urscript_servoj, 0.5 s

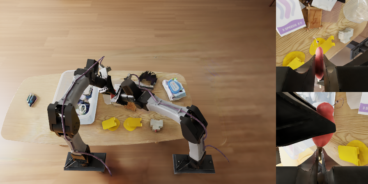R joints 53 112 90 -12 -6 63, 300 165 183, 42 72 -55, 8 -63 -77, 5. L joints -6 102 90 -58 37 -10, 352 164 177, 20 -62 -76, -13 -78 61, 11. Camera -129 11 961, 53 1 -85, 2 -100 0
servoj([0.9202, 1.9534, 1.5696, -0.2011, -0.1017, 1.1082]) # right
rq_move(241) # right
servoj([-0.1080, 1.7852, 1.5687, -1.0070, 0.6376, -0.1666]) # left
rq_move(221) # left

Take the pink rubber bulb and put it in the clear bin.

servoj([0.9193, 1.9510, 1.5662, -0.1926, -0.1020, 1.1054]) # right
rq_move(178) # right
servoj([-0.1064, 1.7828, 1.5647, -1.0049, 0.6488, -0.1713]) # left
rq_move(255) # left
